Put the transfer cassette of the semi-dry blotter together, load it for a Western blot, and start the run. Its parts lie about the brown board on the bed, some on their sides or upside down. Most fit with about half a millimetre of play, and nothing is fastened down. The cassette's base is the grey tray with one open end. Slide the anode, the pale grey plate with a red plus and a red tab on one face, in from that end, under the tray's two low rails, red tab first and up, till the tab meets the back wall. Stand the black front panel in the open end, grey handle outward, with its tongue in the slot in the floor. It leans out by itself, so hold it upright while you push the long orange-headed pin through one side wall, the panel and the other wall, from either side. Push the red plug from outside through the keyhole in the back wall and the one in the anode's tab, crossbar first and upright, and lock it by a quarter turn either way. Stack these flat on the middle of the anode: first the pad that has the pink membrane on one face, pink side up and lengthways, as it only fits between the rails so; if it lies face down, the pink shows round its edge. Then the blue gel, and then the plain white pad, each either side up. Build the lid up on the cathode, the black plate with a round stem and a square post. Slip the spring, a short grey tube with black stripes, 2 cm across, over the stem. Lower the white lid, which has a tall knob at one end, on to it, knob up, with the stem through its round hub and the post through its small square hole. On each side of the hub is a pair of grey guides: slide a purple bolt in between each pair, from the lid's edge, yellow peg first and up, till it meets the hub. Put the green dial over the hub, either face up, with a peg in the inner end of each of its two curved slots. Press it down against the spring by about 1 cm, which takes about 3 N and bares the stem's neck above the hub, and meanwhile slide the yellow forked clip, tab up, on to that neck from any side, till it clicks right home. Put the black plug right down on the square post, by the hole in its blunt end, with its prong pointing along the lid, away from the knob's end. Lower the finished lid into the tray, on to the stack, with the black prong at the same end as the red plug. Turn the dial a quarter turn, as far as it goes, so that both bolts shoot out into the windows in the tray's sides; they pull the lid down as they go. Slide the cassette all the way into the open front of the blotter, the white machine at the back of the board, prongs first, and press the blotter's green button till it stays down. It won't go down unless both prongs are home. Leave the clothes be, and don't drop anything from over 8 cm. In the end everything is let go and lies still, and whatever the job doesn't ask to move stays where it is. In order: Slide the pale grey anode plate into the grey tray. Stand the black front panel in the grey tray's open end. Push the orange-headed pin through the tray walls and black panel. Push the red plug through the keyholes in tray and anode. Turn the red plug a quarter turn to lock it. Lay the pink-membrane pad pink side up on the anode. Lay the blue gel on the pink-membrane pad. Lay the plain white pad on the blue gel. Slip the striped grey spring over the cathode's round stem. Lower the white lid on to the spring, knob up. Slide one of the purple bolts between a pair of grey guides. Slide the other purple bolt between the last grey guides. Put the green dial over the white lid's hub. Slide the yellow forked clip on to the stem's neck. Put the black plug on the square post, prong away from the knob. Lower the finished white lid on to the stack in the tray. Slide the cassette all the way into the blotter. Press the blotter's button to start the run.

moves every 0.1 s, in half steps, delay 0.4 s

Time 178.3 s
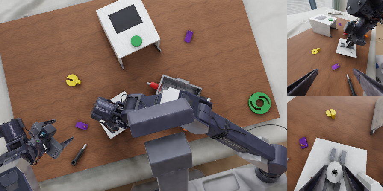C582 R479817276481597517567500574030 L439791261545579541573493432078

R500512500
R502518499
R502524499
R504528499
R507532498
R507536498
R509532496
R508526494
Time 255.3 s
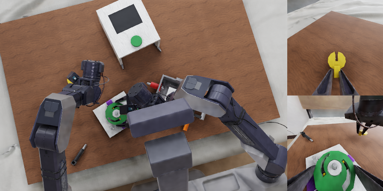C582 R478821277429570497495499600080 L444819304463587533569502572012

L520478470502536499490
L523480469502538499490
L523482469502538499490
L523484467502538499490
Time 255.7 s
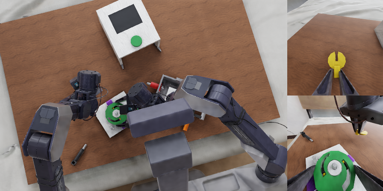C582 R478821277429570497495499600080 L447817298473587542586502550012

L524484465502538499490
L524484465502536499490
L524486465502536499490
L521488466502538499490
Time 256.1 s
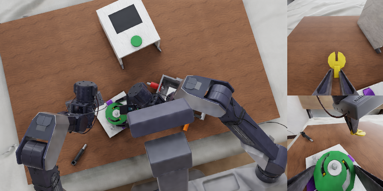C582 R478821277429570497495499600080 L451815293485587547596502528012

L518490465502538499490
L517492467502536499490
L517494467502536499490
L517496469502536501490
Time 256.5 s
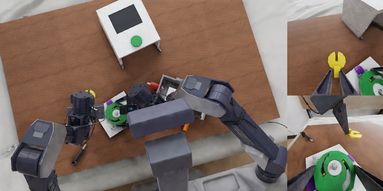C582 R478821277429570497495499600080 L455814286498587549600502500012

L516496471502536501490
L516498473501536498490
L513500475500536500490
L506500485500520500490
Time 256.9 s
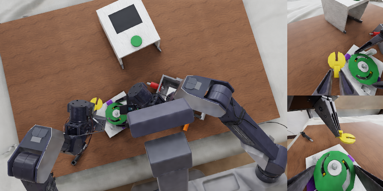C582 R478821277429570497495499600080 L460813278515587547595501469012

L508502486500520500490
L510504486500530500490
L506504487498520499490
L505504491500518500490
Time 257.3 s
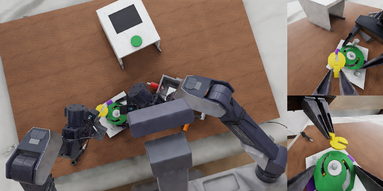C582 R478821277429570497495499600080 L463813273525587543585501448012

L508504494502526501490
L506506493500522500490
L503510495498524499490
L503512495498530499490
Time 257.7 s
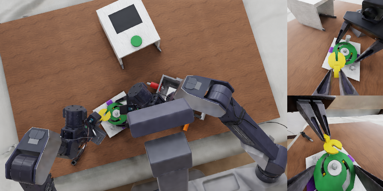C582 R478821277429570497495499600080 L465814271532587538576501435012

L501512498499522502490
L500508500499516502490
L502504501498510499490
hold
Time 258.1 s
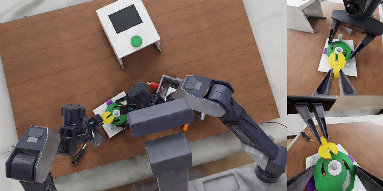C582 R478821277429570497495499600080 L466815269540587530559501420012

hold
hold
hold
L502502501
